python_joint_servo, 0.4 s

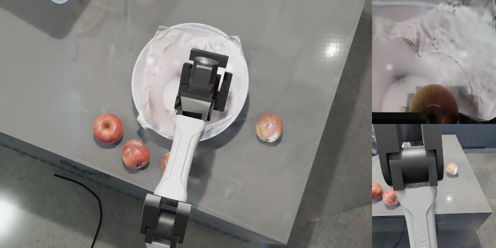R joints 6 128 118 -44 1 0, 537 55 108, 57 4 -82, 10 -99 2, 73. Camera 169 -31 1301, 23 8 -97, 35 -94 0
arm.servo_j([0.109, 2.242, 2.058, -0.774, 0.021, -0.007])
arm.gripper.move(0.073)

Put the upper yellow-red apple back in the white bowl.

arm.servo_j([0.116, 2.291, 2.116, -0.755, -0.010, -0.002])
arm.gripper.move(0.054)
